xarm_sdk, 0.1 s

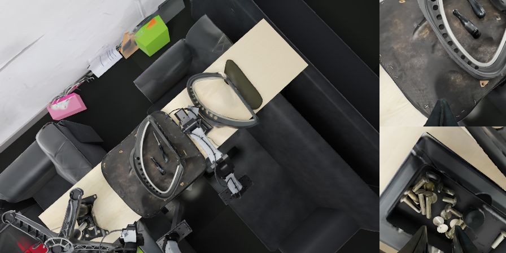R 474 -255 67, 11 -20 -97, -69 -72 7, 23. L 228 271 285, 56 -40 -72, -57 -82 1, 0. Camera 373 -160 1466, 6 -5 -100, -60 -80 0
right.set_servo_cartesian([473.9, -255.0, 67.0, 176.1, -12.7, -43.0])
right.set_gripper_position(201)
left.set_servo_cartesian([228.3, 271.4, 284.9, 178.9, -43.7, -34.2])
left.set_gripper_position(0)

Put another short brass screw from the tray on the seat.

right.set_servo_cartesian([479.3, -267.2, 57.3, 174.2, -13.4, -45.5])
right.set_gripper_position(211)
left.set_servo_cartesian([228.3, 271.3, 284.9, 178.9, -43.8, -34.3])
